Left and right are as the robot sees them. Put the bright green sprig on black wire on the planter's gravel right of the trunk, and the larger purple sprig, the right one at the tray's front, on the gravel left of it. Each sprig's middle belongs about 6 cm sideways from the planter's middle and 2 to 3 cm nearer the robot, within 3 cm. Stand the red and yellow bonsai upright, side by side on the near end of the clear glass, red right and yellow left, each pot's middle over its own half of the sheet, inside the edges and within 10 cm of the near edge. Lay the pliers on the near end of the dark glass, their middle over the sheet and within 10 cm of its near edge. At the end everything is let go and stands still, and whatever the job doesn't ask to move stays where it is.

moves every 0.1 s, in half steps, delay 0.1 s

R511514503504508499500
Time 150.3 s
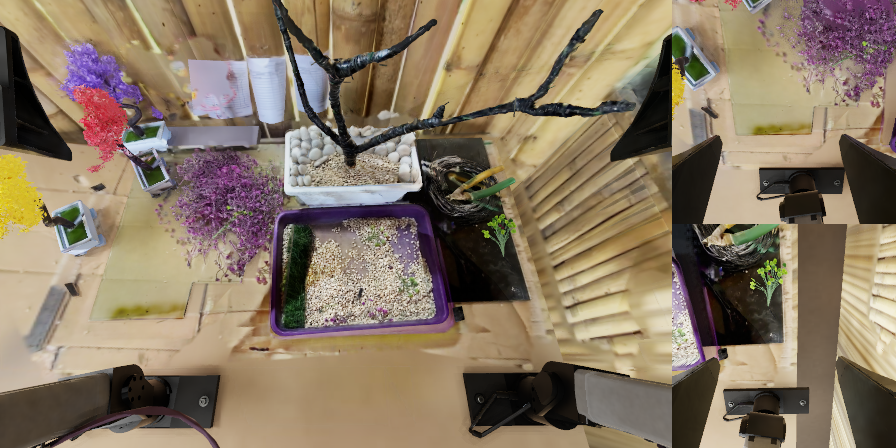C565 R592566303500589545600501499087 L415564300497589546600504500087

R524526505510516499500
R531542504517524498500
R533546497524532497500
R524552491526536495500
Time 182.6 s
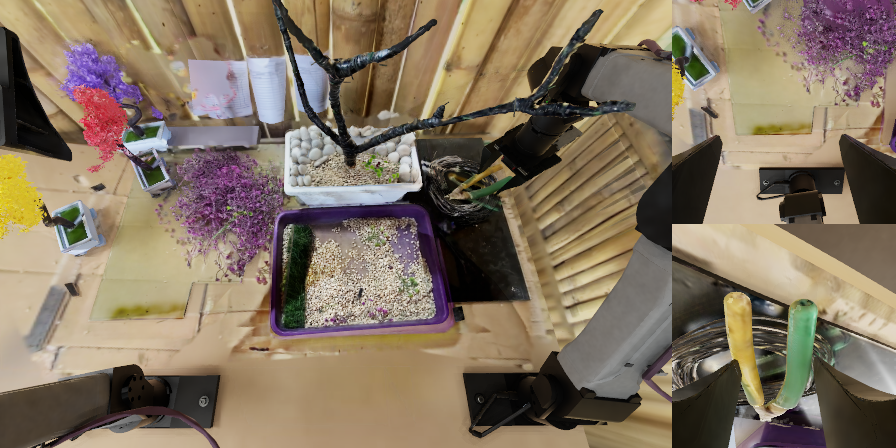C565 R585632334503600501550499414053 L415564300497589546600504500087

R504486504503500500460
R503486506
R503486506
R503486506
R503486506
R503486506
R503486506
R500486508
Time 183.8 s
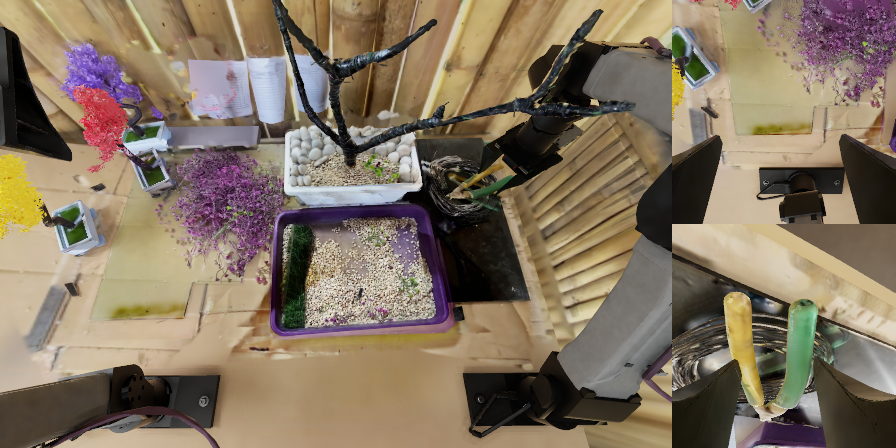C565 R585631334504600501550499414053 L415564300497589546600504500087

R498492504
R501492504
R501492504
R498492504
R498492504
R498492504
R501492504
R501492504
R500492503
R498492504
R498492504
R498492504
R500492503
R501492504
R500470503
R500446503
R503414494504498502490
R507392488507496504490
R507408461508490506490
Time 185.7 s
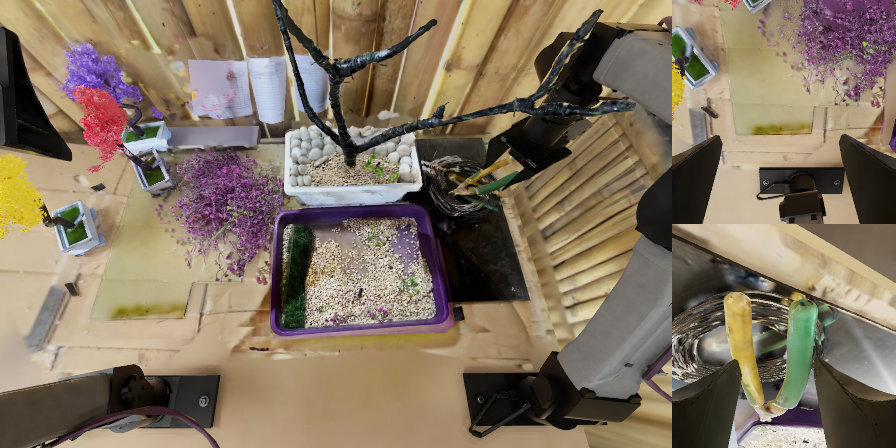C565 R584622331503600496551495414053 L415564300497589546600504500087

R509432445512488507490
R505458427508486509490
R497490412501482510490
R493510411501480510490
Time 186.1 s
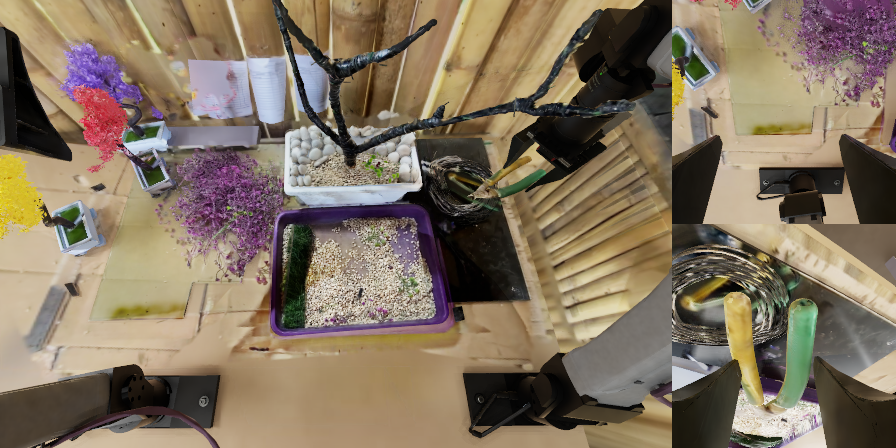C565 R587613323503600501555499416053 L415564300497589546600504500087

R490514411498480510490
R487516413500482508490
R484520416503482506490
R480526412503482506490
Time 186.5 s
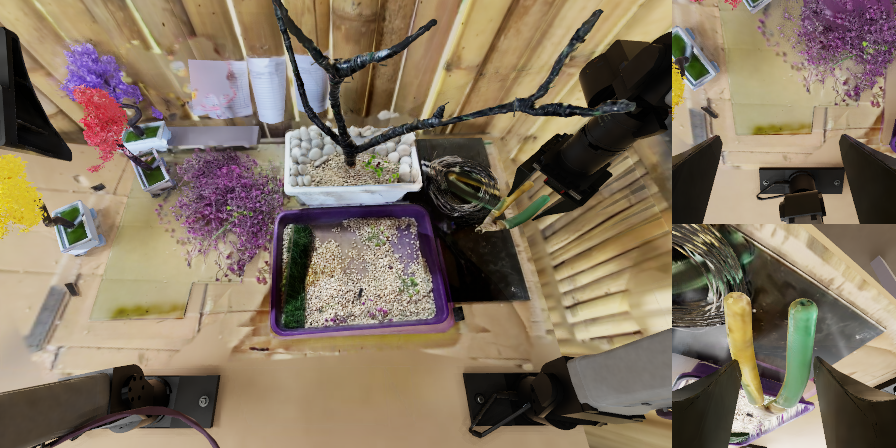C565 R586616309501600501562500421053 L415564300497589546600504500087

R484518436500486506490
R472530450501484501490
R465544459501484499490
R461548452499484496490
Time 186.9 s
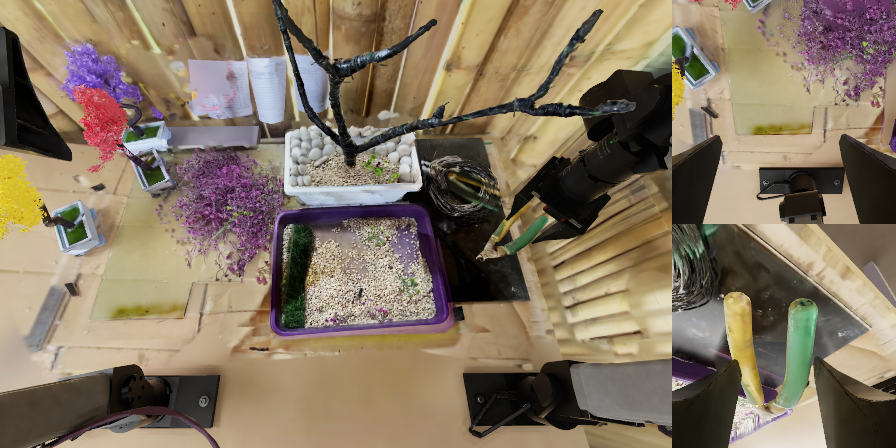C565 R583620299501600503568501427053 L415564300497589546600504500087

R473534462497488497490
R488532476
R496534484
R495538483
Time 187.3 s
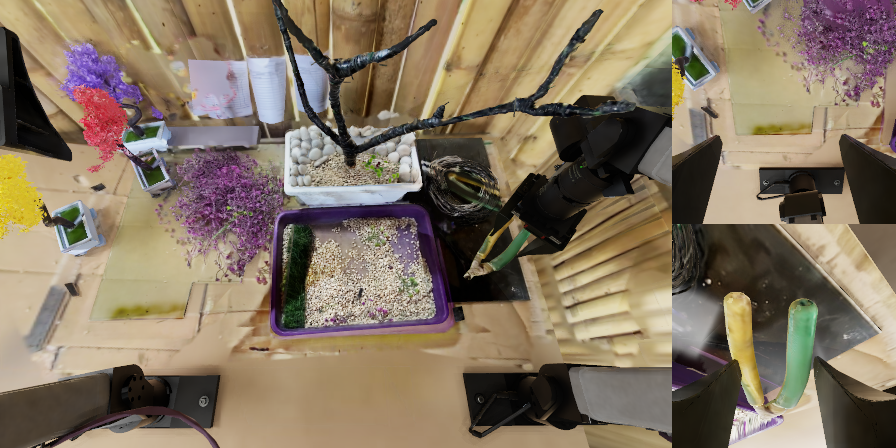C565 R580625297502600503572500430053 L415564300497589546600504500087

R494532481
R495530483
R496530484
R496530484
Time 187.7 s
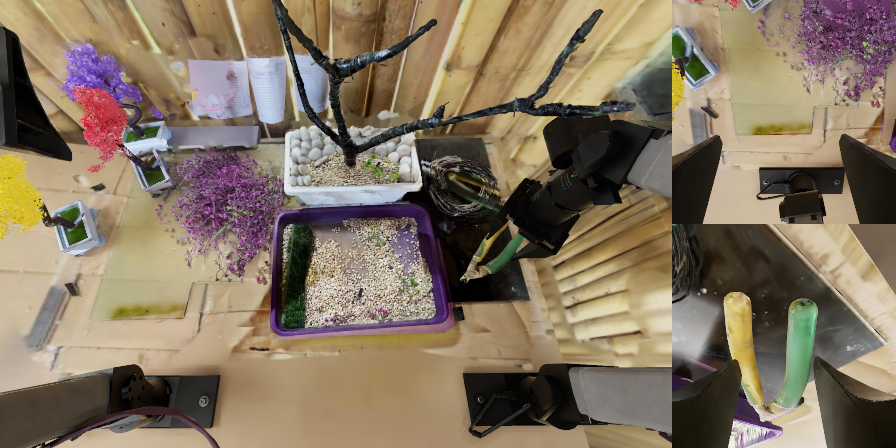C565 R580628296503600504572501431053 L415564300497589546600504500087

R496530484
R496532484
R496534481494500500490
R496530479492500500490
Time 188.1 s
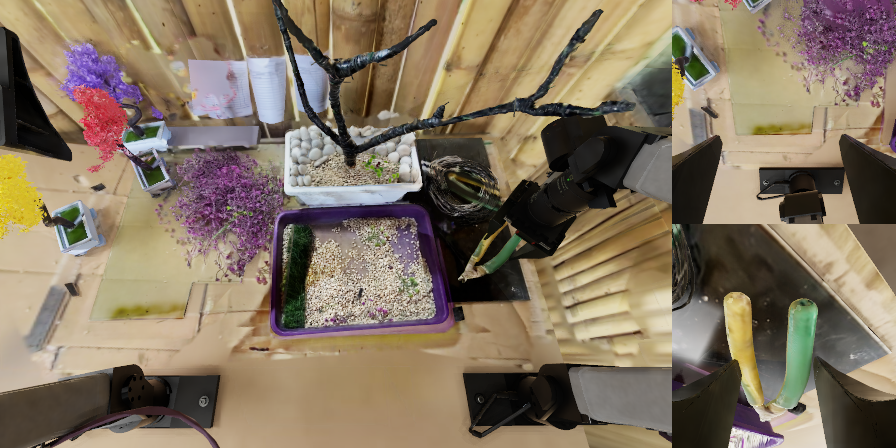C565 R580630297503600506572502431053 L415564300497589546600504500087

R496524479492500500490
R496520481494500500490
R495520483494500500490
R495520483493500501490
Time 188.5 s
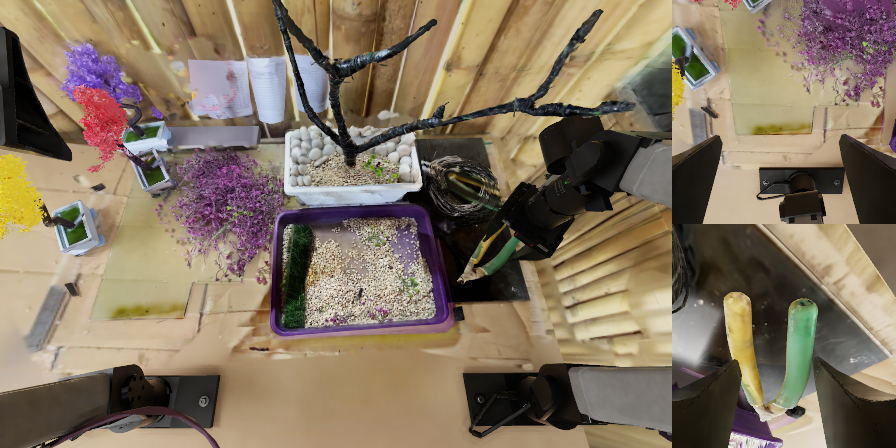C565 R580631296503600505572502431053 L415564300497589546600504500087

R496518484494500500490
R496518484494500500490
R496518484494500500490
R496518484493502501490
R496518484493502501490
R496514484494500500490
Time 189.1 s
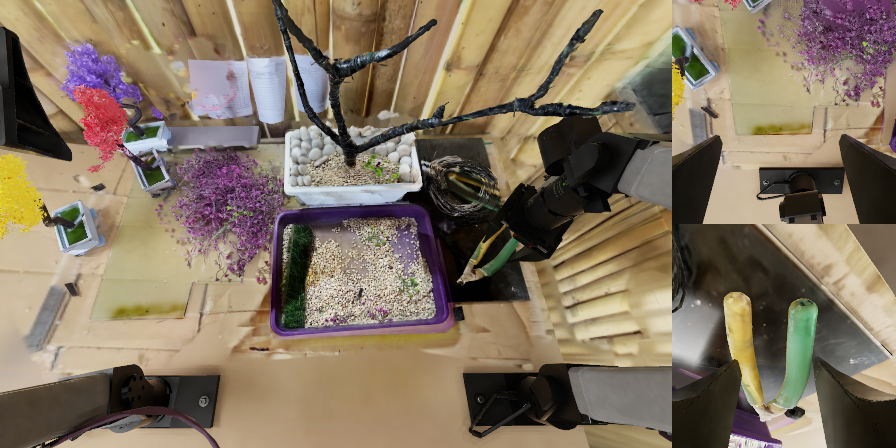C565 R580632296503600505572501431053 L415564300497589546600504500087

R496514487
R496512487
R498512489
R498512489
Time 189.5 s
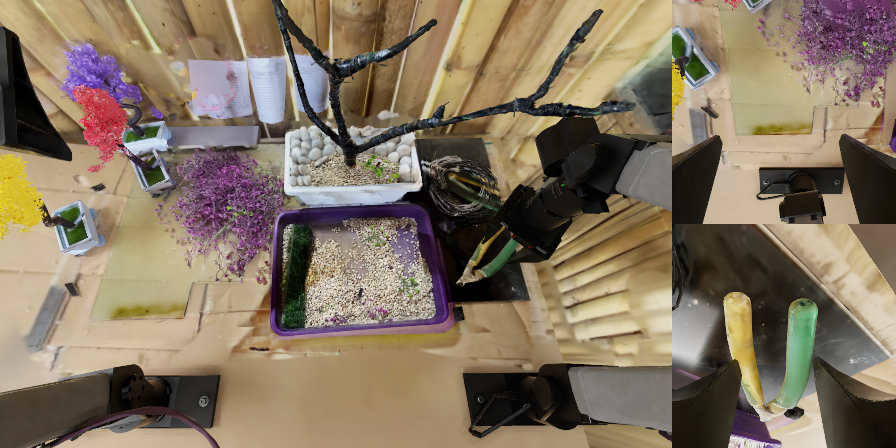C565 R580632296503600504572501431053 L415564300497589546600504500087

R498512489
R498510489
R498510489
R497508491
R499508493
R499508493
R499508493
R499508493
R499508493
